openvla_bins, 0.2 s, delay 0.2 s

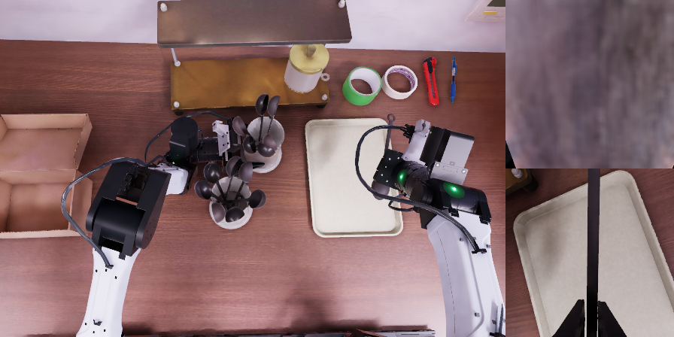R 280 -10 752, -6 -25 97, 93 34 14, 11. L 12 -51 869, 99 -6 13, 9 95 -28, 84. Camera 864, 5 -29 -96

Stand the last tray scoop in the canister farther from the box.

119 121 118 117 109 147 0 128 128 128 128 128 128 190
